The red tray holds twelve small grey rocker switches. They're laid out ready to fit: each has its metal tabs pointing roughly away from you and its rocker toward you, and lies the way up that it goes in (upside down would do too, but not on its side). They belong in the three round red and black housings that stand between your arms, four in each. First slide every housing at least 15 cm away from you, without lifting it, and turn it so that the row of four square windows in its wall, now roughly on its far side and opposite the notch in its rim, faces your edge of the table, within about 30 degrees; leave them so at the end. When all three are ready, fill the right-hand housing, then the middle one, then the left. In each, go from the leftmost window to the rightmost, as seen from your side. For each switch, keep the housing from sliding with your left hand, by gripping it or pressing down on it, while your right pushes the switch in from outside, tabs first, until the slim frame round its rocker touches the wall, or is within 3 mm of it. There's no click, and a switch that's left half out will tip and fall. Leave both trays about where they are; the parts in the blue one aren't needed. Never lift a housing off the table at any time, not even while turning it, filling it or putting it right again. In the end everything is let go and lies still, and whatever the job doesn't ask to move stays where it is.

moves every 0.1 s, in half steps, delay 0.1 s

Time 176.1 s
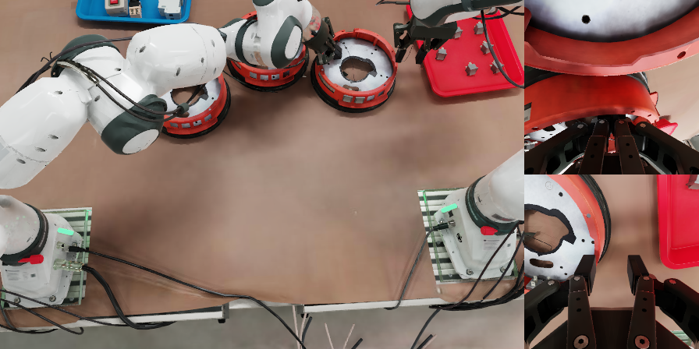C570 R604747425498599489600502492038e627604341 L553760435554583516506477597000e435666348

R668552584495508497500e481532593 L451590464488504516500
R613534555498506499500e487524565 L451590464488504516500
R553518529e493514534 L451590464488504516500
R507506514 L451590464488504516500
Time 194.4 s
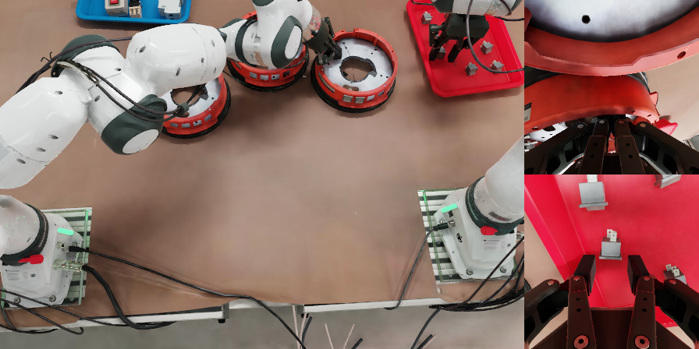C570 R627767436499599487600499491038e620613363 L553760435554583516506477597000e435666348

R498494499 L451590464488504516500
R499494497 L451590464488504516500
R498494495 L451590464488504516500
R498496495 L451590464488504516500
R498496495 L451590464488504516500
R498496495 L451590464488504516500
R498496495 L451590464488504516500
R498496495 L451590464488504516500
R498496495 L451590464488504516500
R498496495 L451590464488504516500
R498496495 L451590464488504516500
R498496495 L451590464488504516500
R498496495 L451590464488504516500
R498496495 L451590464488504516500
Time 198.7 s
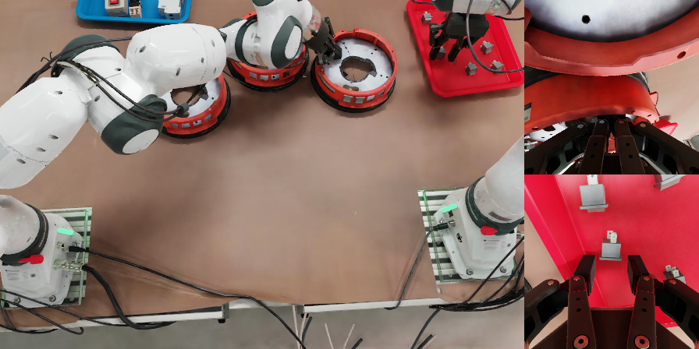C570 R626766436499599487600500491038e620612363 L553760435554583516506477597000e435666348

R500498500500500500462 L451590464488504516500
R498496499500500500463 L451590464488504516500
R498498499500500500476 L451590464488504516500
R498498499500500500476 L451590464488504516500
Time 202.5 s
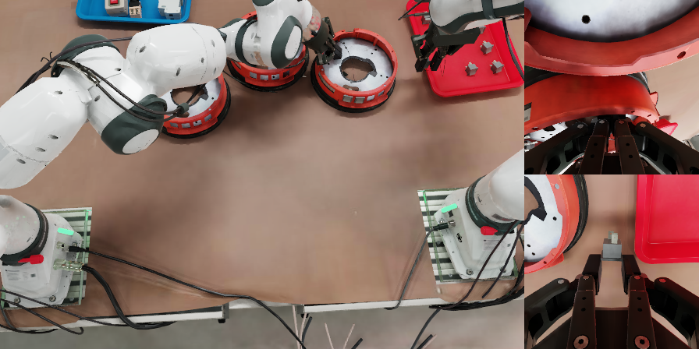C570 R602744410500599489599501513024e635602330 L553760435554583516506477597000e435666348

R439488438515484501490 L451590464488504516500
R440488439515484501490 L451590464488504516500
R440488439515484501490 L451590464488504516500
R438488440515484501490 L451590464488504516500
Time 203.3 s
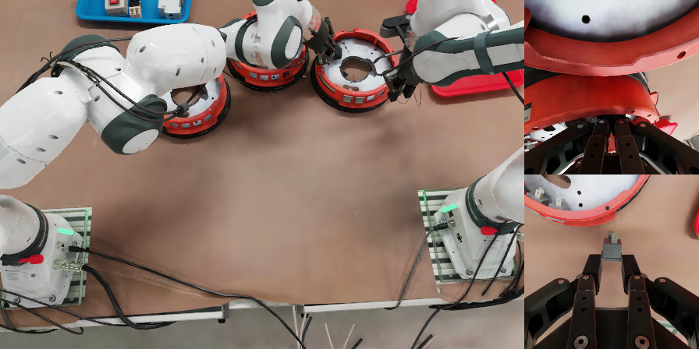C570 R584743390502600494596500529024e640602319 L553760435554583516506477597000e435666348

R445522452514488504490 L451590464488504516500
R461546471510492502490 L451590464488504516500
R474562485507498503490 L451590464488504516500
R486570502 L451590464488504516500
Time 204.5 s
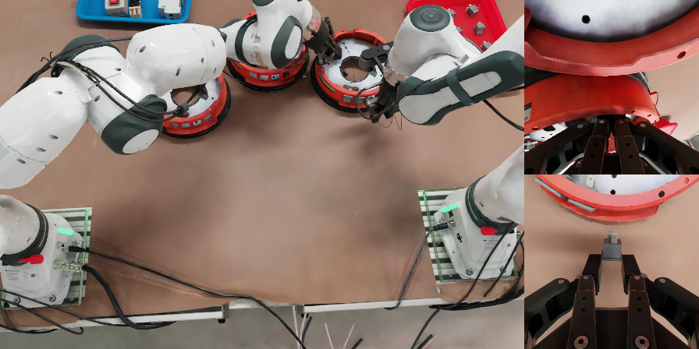C570 R576756386500600499594500534024e630601328 L553760435554583516506477597000e435666348

R486508529 L451590464488504516500
R489508528 L451590464488504516500
R489508528 L451590464488504516500
R489508528 L451590464488504516500
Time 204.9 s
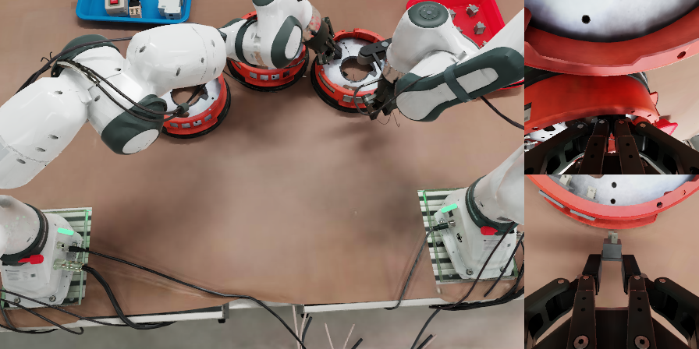C570 R576756387500600499594500534024e629601329 L553760435554583516506477597000e435666348

R489508528 L451590464488504516500
R489508528 L451590464488504516500
R489508528 L451590464488504516500
R490508526 L451590464488504516500
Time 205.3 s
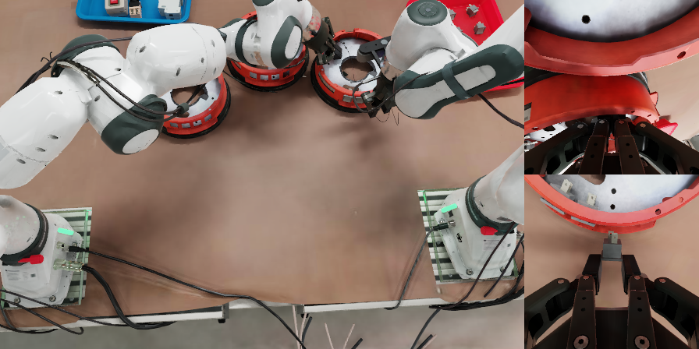C570 R575756388500600500594500534024e629601330 L553760435554583516506477597000e435666348

R492510523 L451590464488504516500
R493510519 L451590464488504516500
R493510519 L451590464488504516500
R491508518 L451590464488504516500
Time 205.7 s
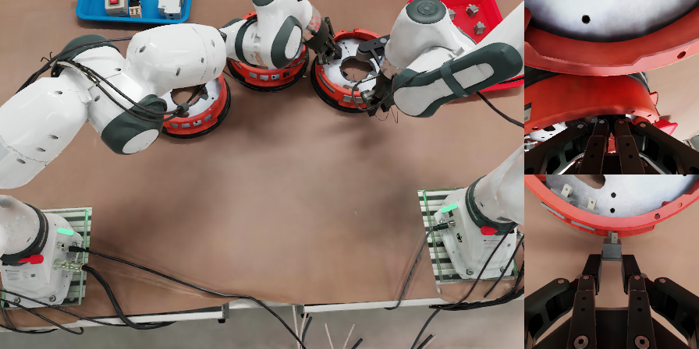C570 R575756389500600500594500534024e628601330 L553760435554583516506477597000e435666348

R491508518 L451590464488504516500
R492508516 L451590464488504516500
R496508514 L451590464488504516500
R498506508 L451590464488504516500
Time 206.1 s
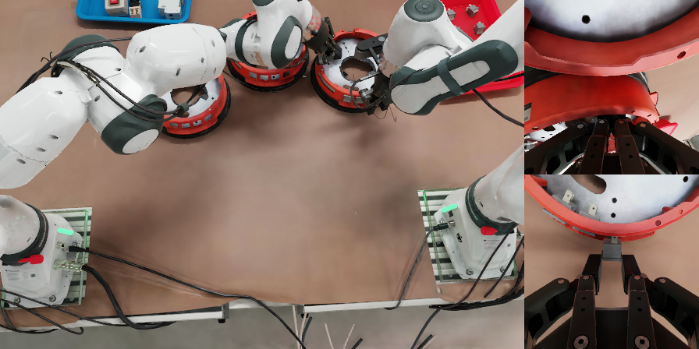C570 R574757391500600500594500534024e626602332 L553760435554583516506477597000e435666348

L451590464488504516500
L451590464488504516500
R497496496 L451590464488504516500
R498494495 L451590464488504516500
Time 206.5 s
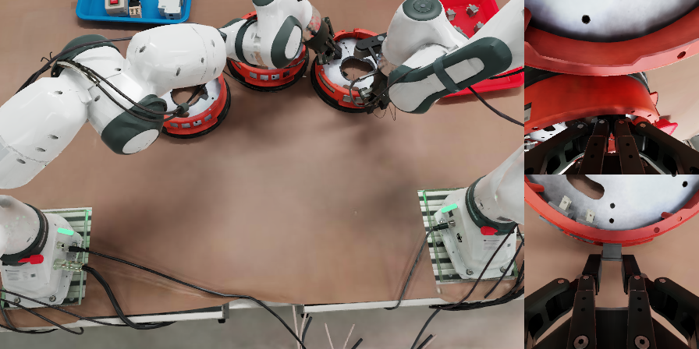C570 R574758392500600500594500534024e625602333 L553760435554583516506477597000e435666348

R498494495 L451590464488504516500
R500494496 L451590464488504516500
R501494498 L451590464488504516500
R501494498 L451590464488504516500
R501494498 L451590464488504516500
R501494498 L451590464488504516500
R501494498 L451590464488504516500
R502496496 L451590464488504516500
R502496496 L451590464488504516500
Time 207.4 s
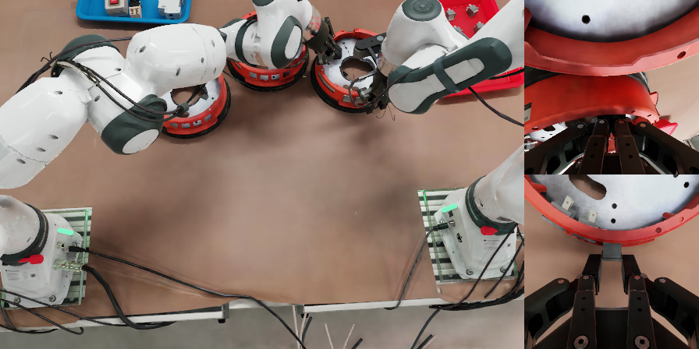C570 R574757392500600500594500534024e625602333 L553760435554583516506477597000e435666348

R503498495 L451590464488504516500
R504500495 L451590464488504516500
R505500494 L451590464488504516500
R504502495 L451590464488504516500
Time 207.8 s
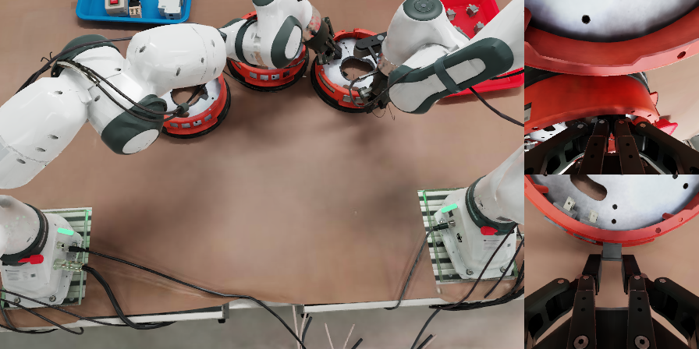C570 R574757392500600500594500534024e626602332 L553760435554583516506477597000e435666348

R501500498 L451590464488504516500
L451590464488504516500
R498500504 L451590464488504516500
R498500504 L451590464488504516500
R497500505 L451590464488504516500
R497500505 L451590464488504516500
R498500508 L451590464488504516500
R498500508 L451590464488504516500
R498500510 L451590464488504516500
R496500509 L451590464488504516500
R495500511 L451590464488504516500
R495500511 L451590464488504516500
R494500513 L451590464488504516500
R493500514 L451590464488504516500
R493500514 L451590464488504516500
R493500514 L451590464488504516500
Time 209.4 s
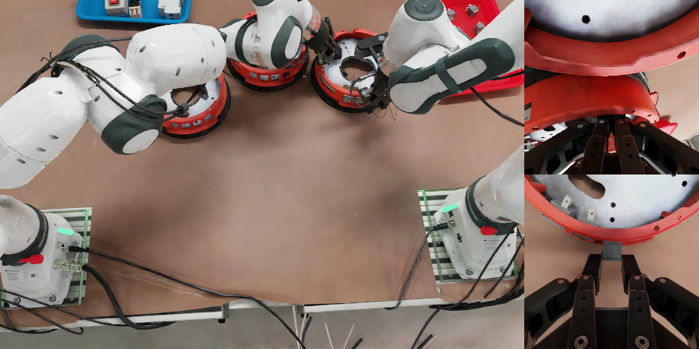C570 R574757392500600500594500534024e626602332 L553760435554583516506477597000e435666348

R496500514 L451590464488504516500
R496502514 L451590464488504516500
R497502512 L451590464488504516500
R495502511 L451590464488504516500
R496502509 L451590464488504516500
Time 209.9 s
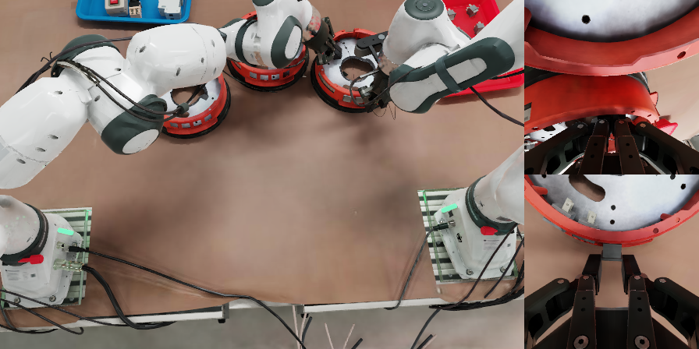C570 R574756392499600500594501533024e626602332 L553760435554583516506477597000e435666348

R496504509 L451590464488504516500
R496504509 L451590464488504516500
R496504509 L451590464488504516500
R496504509 L451590464488504516500
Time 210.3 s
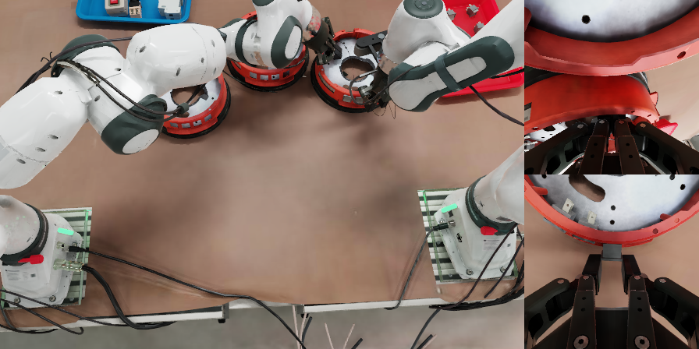C570 R574756392500600500594500534024e626602332 L553760435554583516506477597000e435666348

R496504509 L451590464488504516500
R497504505 L451590464488504516500
R498504504 L451590464488504516500
R498504499 L451590464488504516500
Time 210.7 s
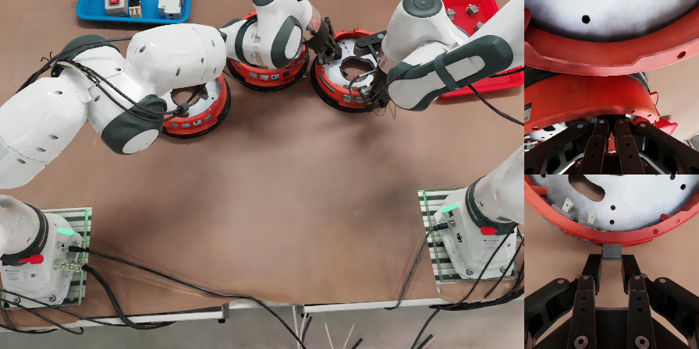C570 R574757392500600499594500534024e626602333 L553760435554583516506477597000e435666348

R499502497 L451590464488504516500
R501502494 L451590464488504516500
R502502492 L451590464488504516500
R502502492 L451590464488504516500
R502502492 L451590464488504516500
R502502492 L451590464488504516500
R502502492 L451590464488504516500
R502502492 L451590464488504516500
R502502492 L451590464488504516500
R502502492 L451590464488504516500
R502502492 L451590464488504516500
R502500492 L451590464488504516500
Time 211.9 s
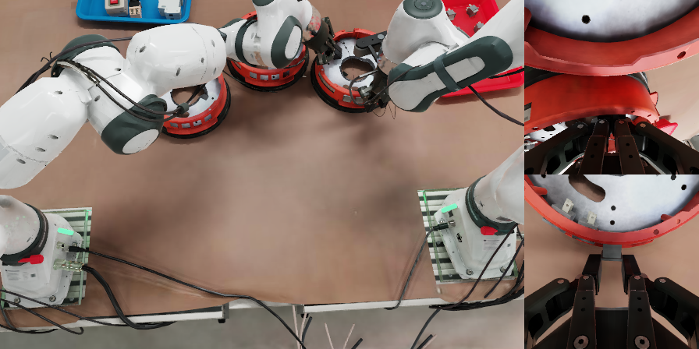C570 R574757392500600500594500534024e625602333 L553760435554583516506477597000e435666348

R502500492 L451590464488504516500
R502498496 L451590464488504516500
L451590464488504516500
L451590464488504516500
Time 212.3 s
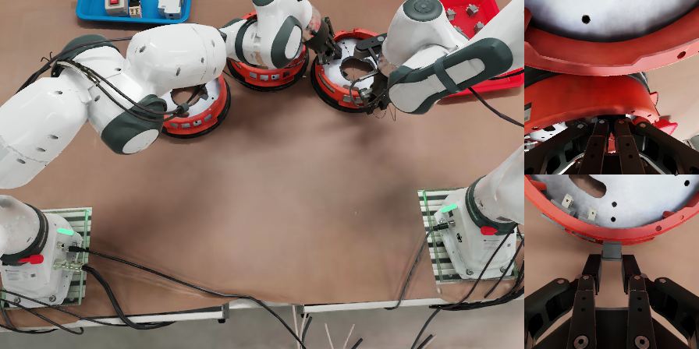C570 R574757391500600499594500534024e625602333 L553760435554583516506477597000e435666348

R500496500 L451590464488504516500
R500496500 L451590464488504516500
R500496500 L451590464488504516500
R500496500 L451590464488504516500
R502496501 L451590464488504516500
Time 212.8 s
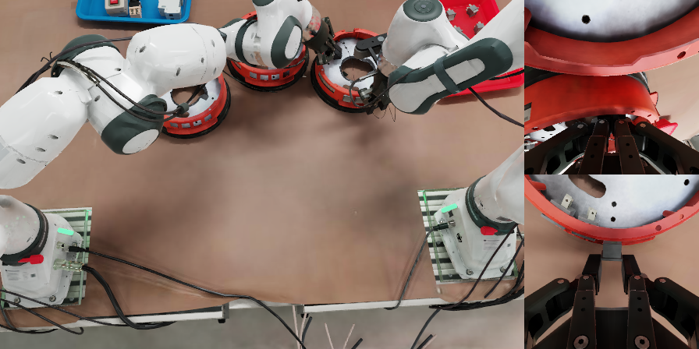C570 R574757391500600500594500534024e626602333 L553760435554583516506477597000e435666348

L451590464488504516500
L451590464488504516500
L451590464488504516500
L451590464488504516500
L451590464488504516500
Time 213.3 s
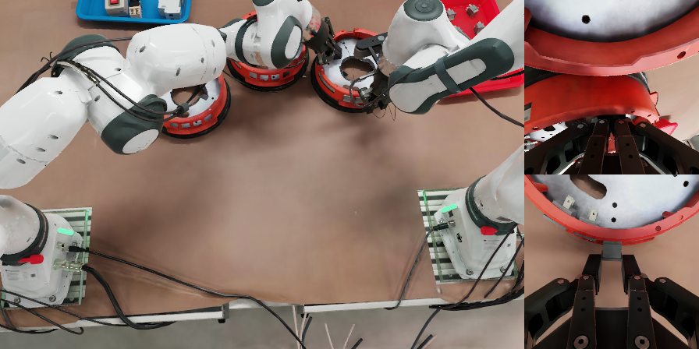C570 R574757391499600500594500534024e626602332 L553760435554583516506477597000e435666348

L451590464488504516500
L451590464488504516500
R501500503 L451590464488504516500
L451590464488504516500
R500500504 L451590464488504516500
R499500506 L451590464488504516500
R499500506 L451590464488504516500
R498500508 L451590464488504516500
R497500507 L451590464488504516500
R496500509 L451590464488504516500
R496500509 L451590464488504516500
R495500511 L451590464488504516500
R495500511 L451590464488504516500
R494500513 L451590464488504516500
R494500513 L451590464488504516500
R494500513 L451590464488504516500
R496500514 L451590464488504516500
R496502514 L451590464488504516500
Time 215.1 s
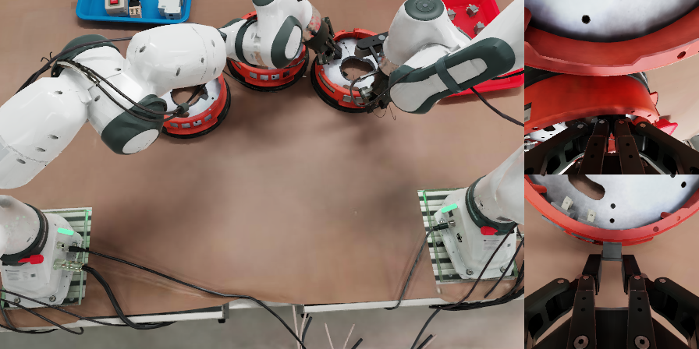C570 R574757392499600500594501533024e626602332 L553760435554583516506477597000e435666348

R497502512 L451590464488504516500
R498504510 L451590464488504516500
R498504510 L451590464488504516500
R498504510 L451590464488504516500
R498504510 L451590464488504516500
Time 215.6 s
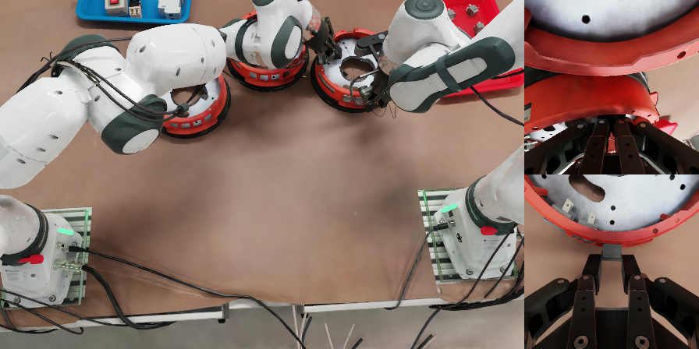C570 R574756392499600500594501533024e626602332 L553760435554583516506477597000e435666348

R496504509 L451590464488504516500
R496504509 L451590464488504516500
R496504509 L451590464488504516500
R496504509 L451590464488504516500
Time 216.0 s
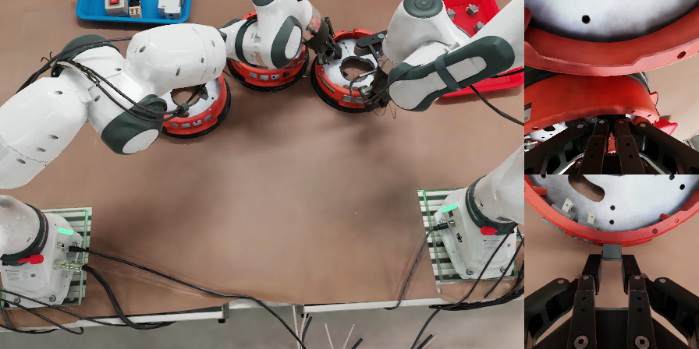C570 R574756392500600499594500534024e626602333 L553760435554583516506477597000e435666348

R497504505 L451590464488504516500
R496502503 L451590464488504516500
R499502497 L451590464488504516500
R501502489 L451590464488504516500
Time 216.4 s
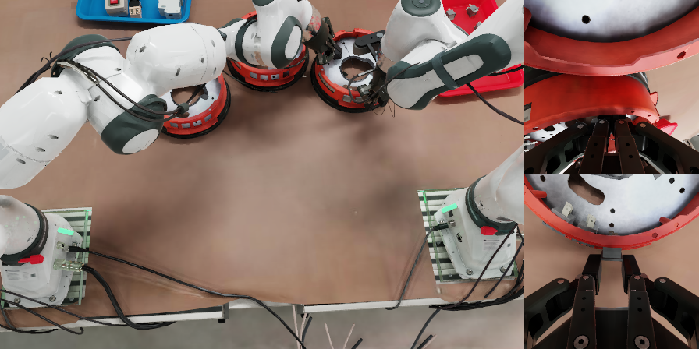C570 R574757394501600499594500534024e625602333 L553760435554583516506477597000e435666348

R503502484 L451590464488504516500
R504502482 L451590464488504516500
R504502482 L451590464488504516500
R504502482 L451590464488504516500
R504502482 L451590464488504516500
R504502482 L451590464488504516500
R504502482 L451590464488504516500
R504500482 L451590464488504516500
R502498486 L451590464488504516500
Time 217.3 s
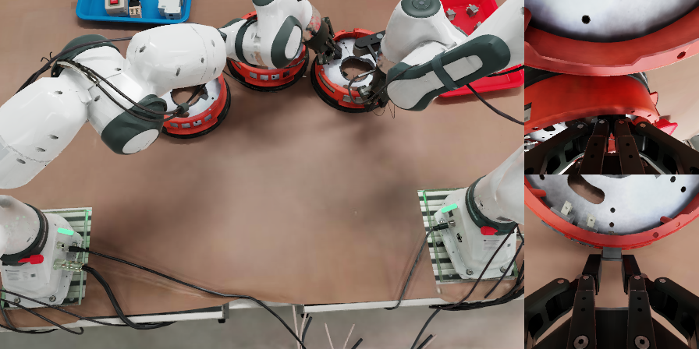C570 R574757393500600500594500534024e625602334 L553760435554583516506477597000e435666348

R502496490 L451590464488504516500
R502496490 L451590464488504516500
R502496490 L451590464488504516500
R502496490 L451590464488504516500
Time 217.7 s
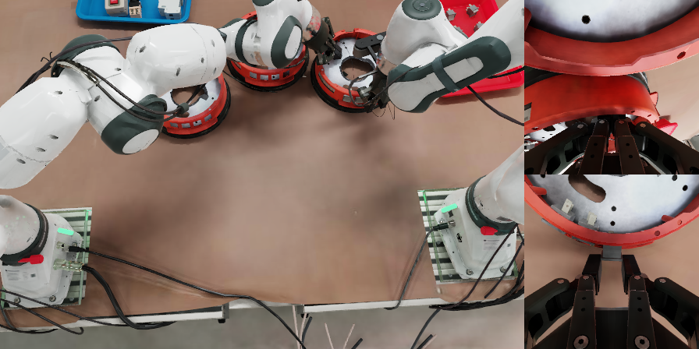C570 R574758392500600500594500535024e625602333 L553760435554583516506477597000e435666348

R503496495 L451590464488504516500
R500492500 L451590464488504516500
R498492504 L451590464488504516500
R498494504 L451590464488504516500
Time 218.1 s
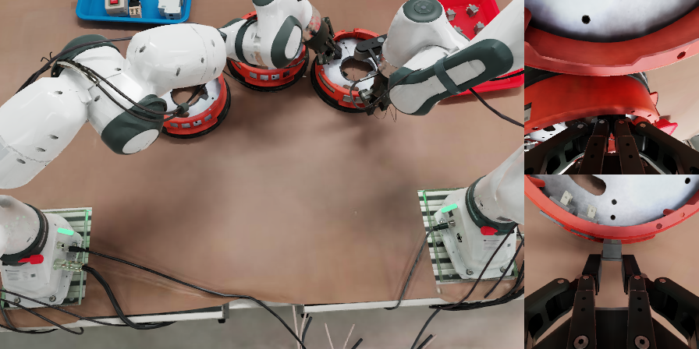C570 R574757391500600500594500535024e626602332 L553760435554583516506477597000e435666348

L451590464488504516500
L451590464488504516500
L451590464488504516500
L451590464488504516500
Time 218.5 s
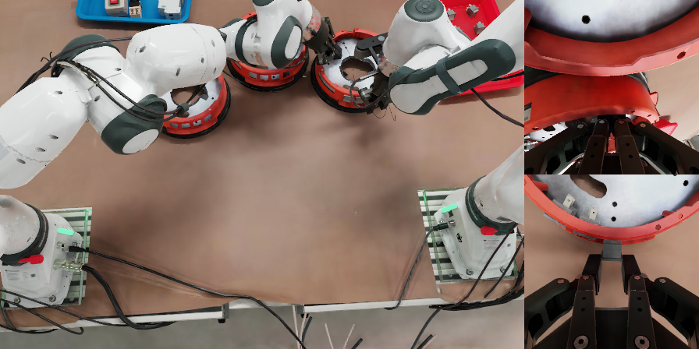C570 R574757392499600500594500533024e626602332 L553760435554583516506477597000e435666348

L451590464488504516500
R501502503 L451590464488504516500
R501502503 L451590464488504516500
R500502504 L451590464488504516500
R500502504 L451590464488504516500
R499502506 L451590464488504516500
R499502506 L451590464488504516500
R498502508 L451590464488504516500
R498502510 L451590464488504516500
R498502510 L451590464488504516500
R497502512 L451590464488504516500
R497502512 L451590464488504516500
R494502513 L451590464488504516500
R494502513 L451590464488504516500
R494502513 L451590464488504516500
R496502514 L451590464488504516500
R496504514 L451590464488504516500
R497504512 L451590464488504516500
R498506510 L451590464488504516500
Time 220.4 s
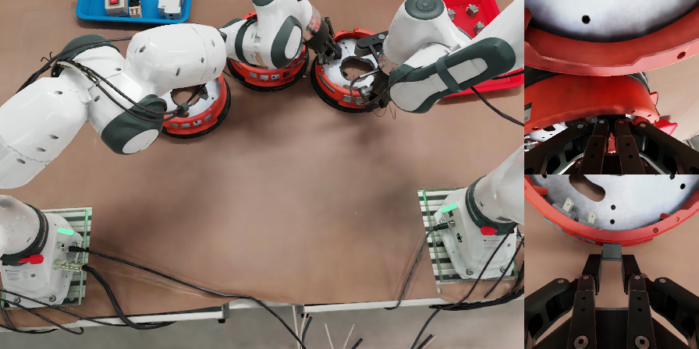C570 R574756392499600500594500533024e626602332 L553760435554583516506477597000e435666348

R496506509 L451590464488504516500
R496504509 L451590464488504516500
R496504509 L451590464488504516500
R497502507 L451590464488504516500
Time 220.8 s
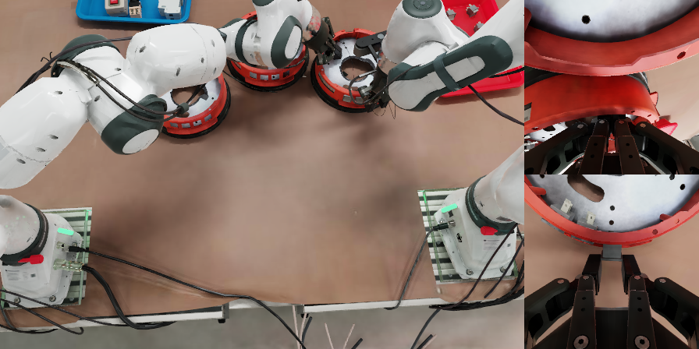C570 R574757393500600500594500534024e625602333 L553760435554583516506477597000e435666348

L451590464488504516500
R498502495 L451590464488504516500
R500500491 L451590464488504516500
R500500491 L451590464488504516500
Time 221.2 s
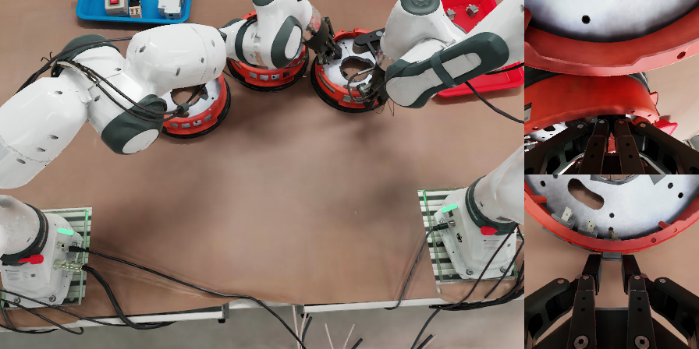C570 R574757394500600500594500534024e624602334 L553760435554583516506477597000e435666348

R500500491 L451590464488504516500
R500500491 L451590464488504516500
R500500491 L451590464488504516500
R499500493 L451590464488504516500
R499498493 L451590464488504516500
R498498495 L451590464488504516500
R497496496 L451590464488504516500
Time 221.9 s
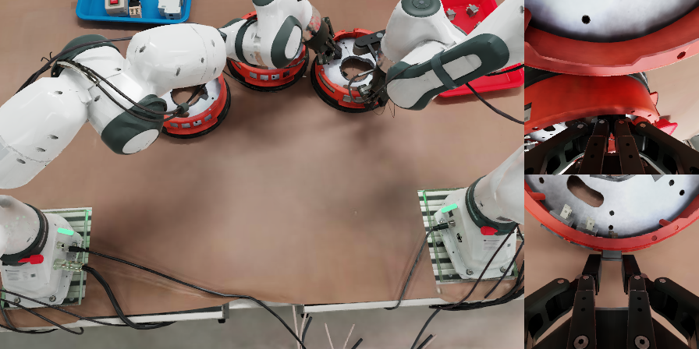C570 R574757394500600500594500534024e624602334 L553760435554583516506477597000e435666348

R497496496 L451590464488504516500
R499496497 L451590464488504516500
R499496497 L451590464488504516500
R498496499 L451590464488504516500
R498496499 L451590464488504516500
L451590464488504516500
L451590464488504516500
L451590464488504516500
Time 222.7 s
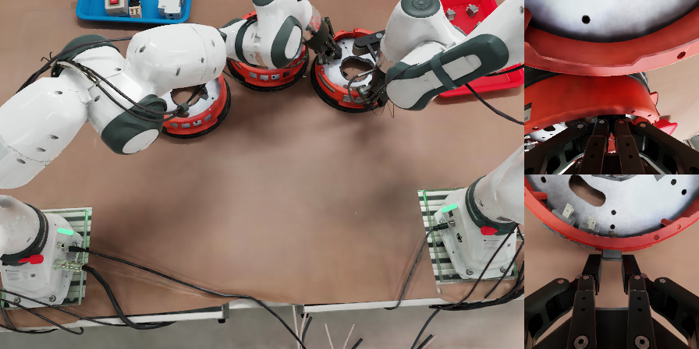C570 R573757394500600500594500534024e624602334 L553760435554583516506477597000e435666348

R501498503 L451590464488504516500
R500500504 L451590464488504516500
R499502506 L451590464488504516500
R498502508 L451590464488504516500
R499502511 L451590464488504516500
R499502513 L451590464488504516500
R498502514 L451590464488504516500
R496502518 L451590464488504516500
R495502520 L451590464488504516500
R496504522 L451590464488504516500
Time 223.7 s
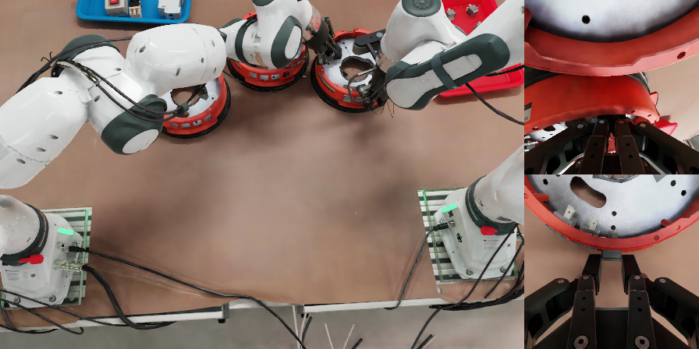C570 R573757394499600500594501534024e624602334 L553760435554583516506477597000e435666348

R497504521 L451590464488504516500
R497504521 L451590464488504516500
R497504521 L451590464488504516500
R497504521 L451590464488504516500
R497504521 L451590464488504516500
R497504521 L451590464488504516500
R495504520 L451590464488504516500
R497504516 L451590464488504516500
R498504508 L451590464488504516500
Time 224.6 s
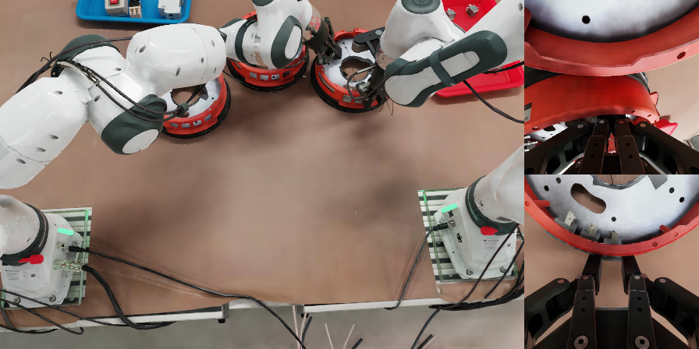C570 R573757396499600500594501534024e624602335 L553760435554583516506477597000e435666348

R500502504 L451590464488504516500
R499504502 L451590464488504516500
R500504500 L451590464488504516500
R500504500 L451590464488504516500
R500504500 L451590464488504516500
R500504500501498498514 L451590464488504516500
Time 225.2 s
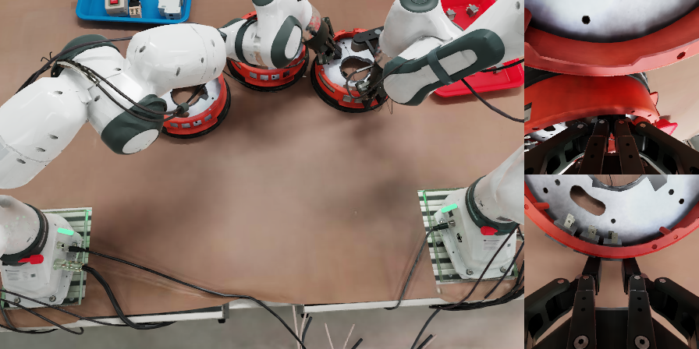C570 R573757396500600500594500534024e623602335 L553760435554583516506477597000e435666348

R501504498501498498507 L451590464488504516500
R501504498501498498518 L451590464488504516500
R501504498501498498512 L451590464488504516500
R501502498500498500509 L451590464488504516500
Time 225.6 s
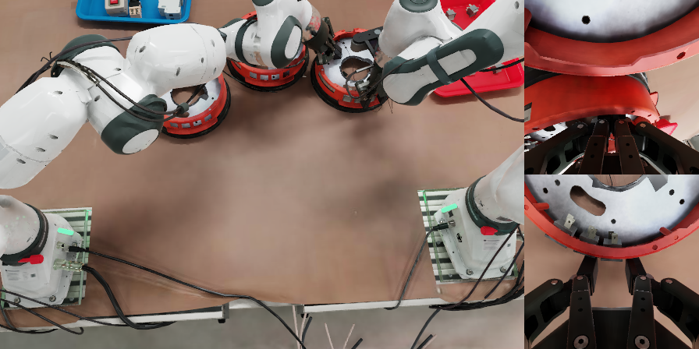C570 R573757396500600499594500534039e623602336 L553760435554583516506477597000e435666348

L451590464488504516500
R502502496 L451590464488504516500
R502500496 L451590464488504516500
R502500496 L451590464488504516500
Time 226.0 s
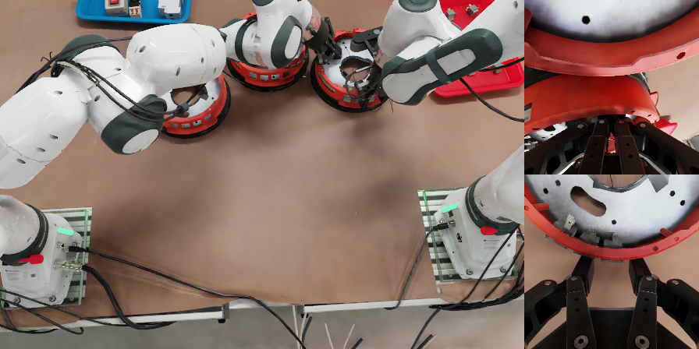C570 R573758396500600500594500535042e623602336 L553760435554583516506477597000e435666348

R502500496 L451590464488504516500
R502500496 L451590464488504516500
R502500496 L451590464488504516500
R502500496 L451590464488504516500
R506500487502502501500 L451590464488504516500
R508500477502504501500 L451590464488504516500
R511500468500510500500 L451590464488504516500
R512498459501516498500 L451590464488504516500
R512494466501516498500 L451590464488504516500
R509490476502512501500 L451590464488504516500
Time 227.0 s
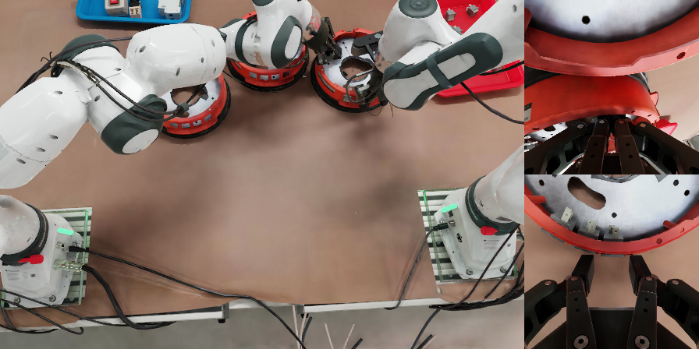C570 R573759393500600499595500531042e622602336 L553760435554583516506477597000e435666348

R510488483502508501500 L451590464488504516500
R510486487502506501500 L451590464488504516500
R510484489502506501500 L451590464488504516500
R510484489502506501460 L451590464488504516500
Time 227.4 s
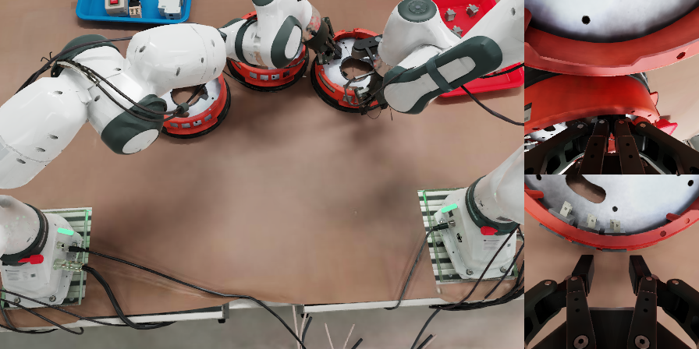C570 R573759392500600499596500529042e623602335 L553760435554583516506477597000e435666348

R510484489502504501460 L451590464488504516500
R509488491502502501460 L451590464488504516500
R507492494500502500475 L451590464488504516500
R505496498500500500489 L451590464488504516500
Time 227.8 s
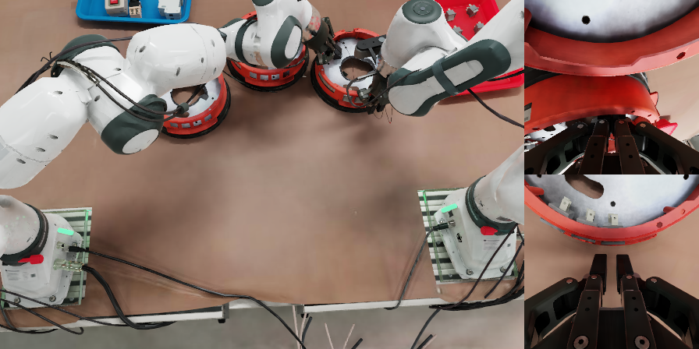C570 R574758391499600500596501528000e625602333 L553760435554583516506477597000e435666348

L451590464488504516500
R501504503 L451590464488504516500
R501504503 L451590464488504516500
R499504502 L451590464488504516500
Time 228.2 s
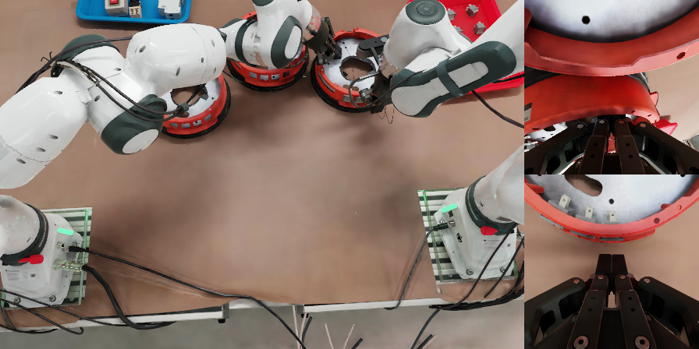C570 R574757390499600500596501528000e626602332 L553760435554583516506477597000e435666348

R499504502 L451590464488504516500
R498504504 L451590464488504516500
R498504504 L451590464488504516500
R495504511 L451590464488504516500
R494504517 L451590464488504516500
R494504522 L451590464488504516500
R493506525 L451590464488504516500
R494508522 L451590464488504516500
